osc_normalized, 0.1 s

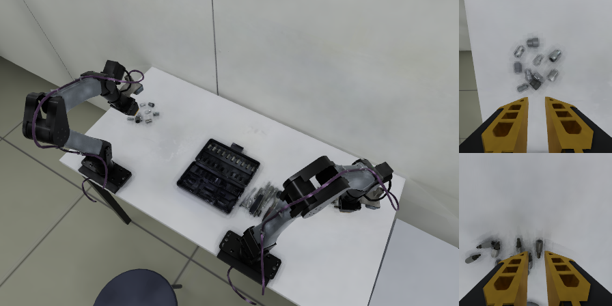R 314 -508 34, 8 -1 -100, -90 -42 -6, 19. L 235 361 87, 34 0 -94, 0 -100 0, 19. Camera -239 -376 1035, 45 27 -85, 51 -86 0

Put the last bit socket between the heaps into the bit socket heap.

[-0.015, 0.046, 0.029, -0.025, -0.027, 0.210, 0.59, 0.000, 0.000, 0.000, 0.000, 0.000, 0.000, 0.61]
